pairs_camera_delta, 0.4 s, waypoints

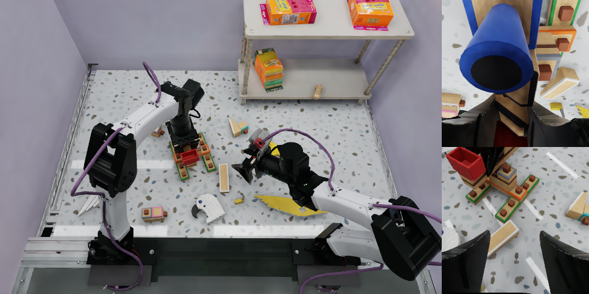R 61 34 927, -79 -36 49, 58 -71 41, 61. L -107 18 981, 0 48 88, 95 -29 16, 31. Camera 961, 1 -49 -87

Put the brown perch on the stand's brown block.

R: position x=-1 y=+1 z=+0 rotation rx=+0.1 ry=-0.2 rz=-0.3 grip=-1 | L: position x=+1 y=+3 z=+4 rotation rx=-0.3 ry=-0.3 rz=+0.4 grip=-31
